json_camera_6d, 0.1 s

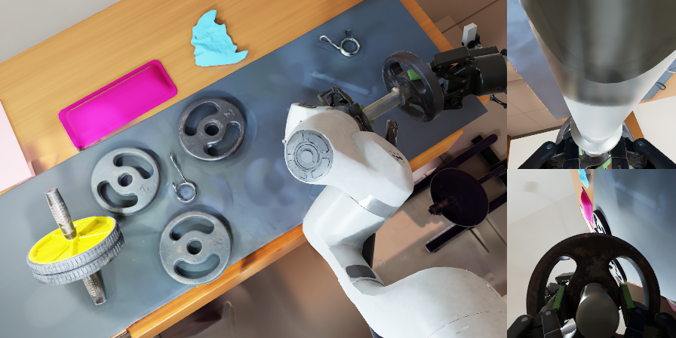R 309 -159 945, -97 14 18, 23 59 78, 64. L 208 -98 934, 40 -23 89, -53 -84 2, 28. Camera 1005, 0 -26 -97
{"right": {"position": [0.309, -0.159, 0.945], "rotation": [0.000, -0.799, 0.601, 0.225, 0.586, 0.779], "gripper": 0.064}, "left": {"position": [0.208, -0.098, 0.934], "rotation": [-0.746, 0.482, 0.459, -0.535, -0.845, 0.017], "gripper": 0.028}}

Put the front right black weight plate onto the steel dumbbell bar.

{"right": {"position": [0.290, -0.161, 0.940], "rotation": [0.055, -0.801, 0.596, 0.202, 0.593, 0.779], "gripper": 0.024}, "left": {"position": [0.212, -0.098, 0.934], "rotation": [-0.748, 0.480, 0.459, -0.531, -0.847, 0.020], "gripper": 0.000}}
